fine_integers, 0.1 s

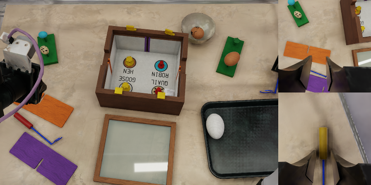R 455 -493 19, 62 -27 -74, -37 -93 3, 34. L 311 271 201, 73 -20 -65, -27 -96 0, 31. Camera 0 2 855, 40 0 -92, -1 -100 0
45456,-49275,1883,27384,-5145,10488,3399,31103,27091,20124,27295,-3754,12608,3087

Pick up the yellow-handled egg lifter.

45574,-49373,2078,27353,-5130,10534,3390,31103,27090,20123,27295,-3754,12608,3002
